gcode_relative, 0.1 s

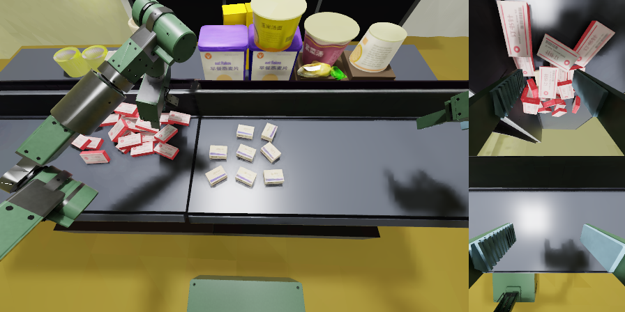R 624 -407 191, 37 0 -93, -1 -100 0, 86. L 724 277 89, 4 32 -95, -100 2 -3, 64. Base. Head 14 41. Camera 365 34 520, 46 3 -89, 2 -100 -2

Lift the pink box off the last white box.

T2 G91 G1 X-0.4 Y7.2 Z1.9 A0.4 B0.9 C-0.9 S62.8
